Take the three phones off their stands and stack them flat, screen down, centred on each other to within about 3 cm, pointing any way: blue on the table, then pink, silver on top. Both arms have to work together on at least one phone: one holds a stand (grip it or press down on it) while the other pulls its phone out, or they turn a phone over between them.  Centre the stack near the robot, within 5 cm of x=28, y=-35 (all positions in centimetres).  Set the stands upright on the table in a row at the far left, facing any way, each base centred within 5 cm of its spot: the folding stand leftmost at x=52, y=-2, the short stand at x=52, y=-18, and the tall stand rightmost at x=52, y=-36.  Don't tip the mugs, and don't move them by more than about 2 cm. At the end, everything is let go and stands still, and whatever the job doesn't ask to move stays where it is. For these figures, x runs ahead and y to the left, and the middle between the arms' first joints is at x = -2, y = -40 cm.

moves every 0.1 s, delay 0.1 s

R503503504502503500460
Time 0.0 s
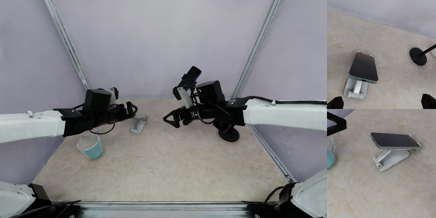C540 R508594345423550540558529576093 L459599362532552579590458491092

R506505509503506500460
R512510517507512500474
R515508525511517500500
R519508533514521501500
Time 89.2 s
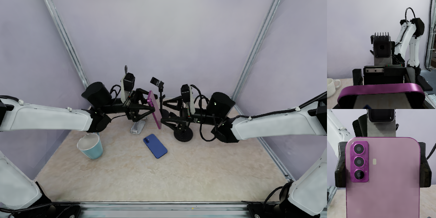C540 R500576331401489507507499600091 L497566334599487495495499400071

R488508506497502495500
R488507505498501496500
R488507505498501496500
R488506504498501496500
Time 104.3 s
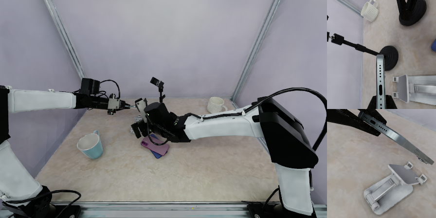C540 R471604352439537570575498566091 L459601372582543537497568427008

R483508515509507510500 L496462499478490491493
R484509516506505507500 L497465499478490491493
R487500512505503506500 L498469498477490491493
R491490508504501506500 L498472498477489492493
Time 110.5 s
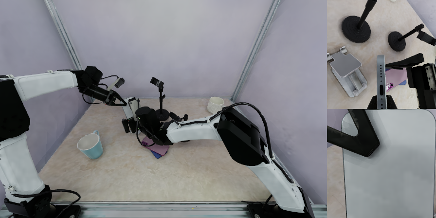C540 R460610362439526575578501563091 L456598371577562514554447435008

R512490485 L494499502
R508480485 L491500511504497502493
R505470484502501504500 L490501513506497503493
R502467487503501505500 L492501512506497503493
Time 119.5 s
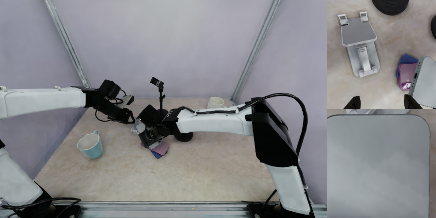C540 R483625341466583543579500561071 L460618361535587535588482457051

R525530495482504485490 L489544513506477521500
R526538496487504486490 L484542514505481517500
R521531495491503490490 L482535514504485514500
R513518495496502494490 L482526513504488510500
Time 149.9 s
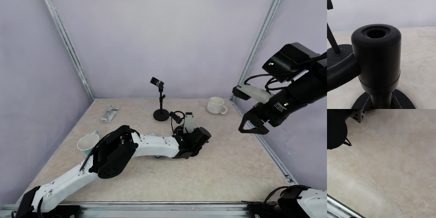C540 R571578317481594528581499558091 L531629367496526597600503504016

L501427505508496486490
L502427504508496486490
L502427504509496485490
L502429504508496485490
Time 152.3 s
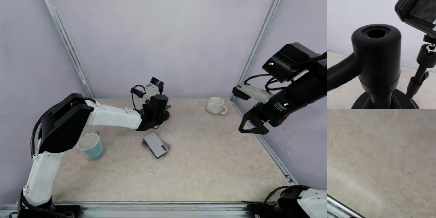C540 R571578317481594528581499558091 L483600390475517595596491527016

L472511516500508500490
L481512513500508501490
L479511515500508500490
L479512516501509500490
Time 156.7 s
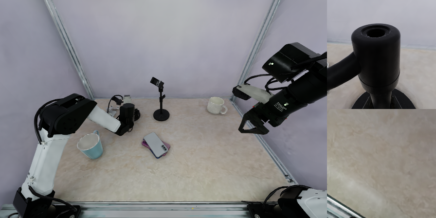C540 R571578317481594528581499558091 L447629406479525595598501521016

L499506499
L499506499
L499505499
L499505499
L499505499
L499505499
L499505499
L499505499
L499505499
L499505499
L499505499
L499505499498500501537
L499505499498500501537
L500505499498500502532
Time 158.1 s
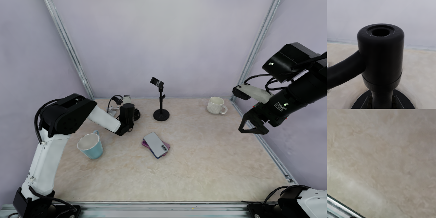C540 R571578317481594528581499558091 L446629406479525595598499522034

L499500499
L500496500
L500494500
L500494500
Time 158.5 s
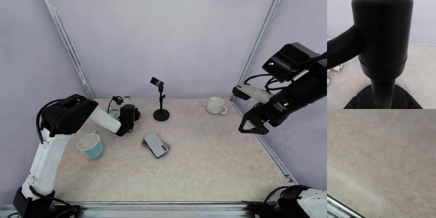C540 R571578317481594528581499558091 L446632405479527594598500522051

L500494500
L501494500
L501494500
L501494500
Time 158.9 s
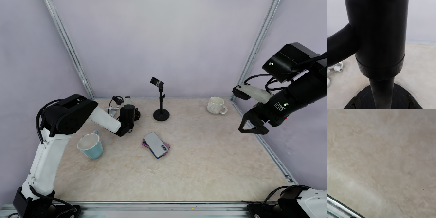C540 R571578317481594528581499558091 L446632405479527594598502521051

L502493493
L504491486
L505487475
L507479470504499497500
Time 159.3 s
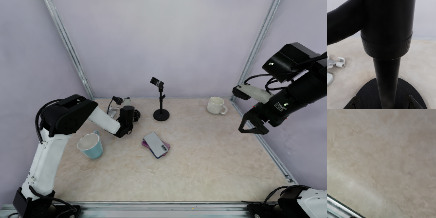C540 R571578317481594528581499558091 L445634403479529593598505521051

L509470464505499496500
L507467464506499496500
L503470474506498495500
L496468475506497495500
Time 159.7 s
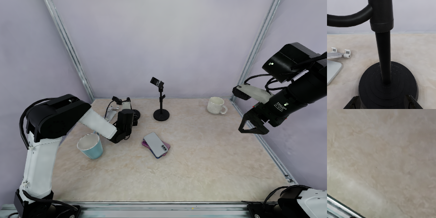C540 R571578317481594528581499558091 L447629390481530594598507518051

L491467472506496495500
L489469470505496495500
L492468475505497495500
L497477486504497496500
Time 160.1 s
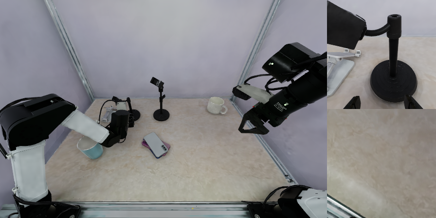C540 R571578317481594528581499558091 L445622383480528594598505519051

L498490492502497497500
L500499496501497498500
L500502497
L500501497
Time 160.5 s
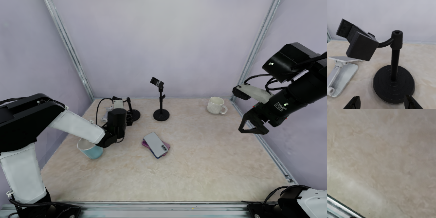C540 R571578317481594528581499558091 L444618381480526595598503520051

L501501497
L501502497
L500502498
L499502500
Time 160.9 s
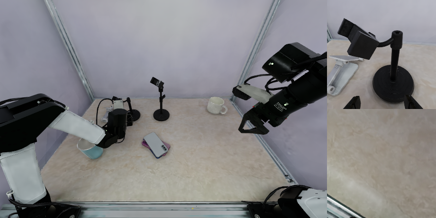C540 R571578317481594528581499558091 L444618380479525594598501521051

L499502500
hold
hold
hold
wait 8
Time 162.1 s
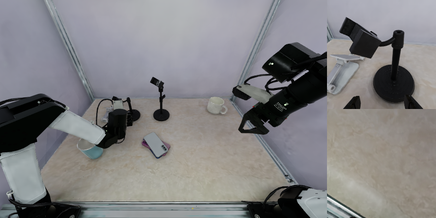C540 R571578317481594528581499558091 L444618380478525594598501522051

hold
hold
hold
hold
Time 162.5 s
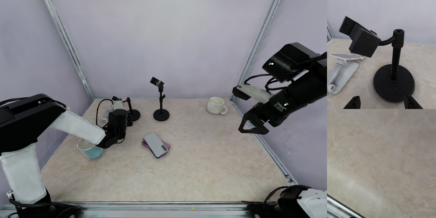C540 R571578317481594528581499558091 L444618380478525594598501522051

done
